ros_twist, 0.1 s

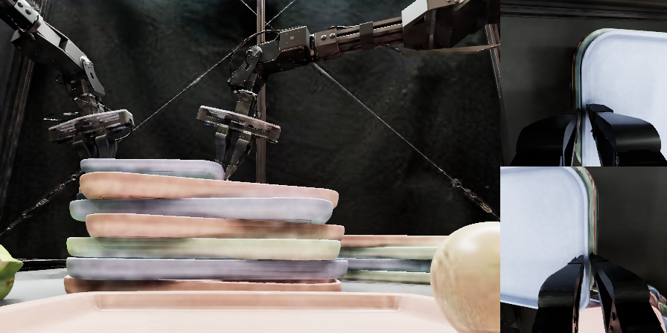R 260 67 172, 19 28 -94, -5 -95 -30, 5. L 288 298 176, 13 -29 -95, -4 -96 28, 5. Camera -310 15 36, 97 1 26, 0 -100 1

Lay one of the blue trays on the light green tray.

right_twist: {linear: {x: -0.007, y: 0.000, z: -0.015}, angular: {x: 0.00, y: 0.00, z: 0.00}}
right_gripper: {position: 0.000}
left_twist: {linear: {x: 0.004, y: 0.000, z: 0.000}, angular: {x: 0.00, y: 0.00, z: 0.00}}
left_gripper: {position: 0.000}
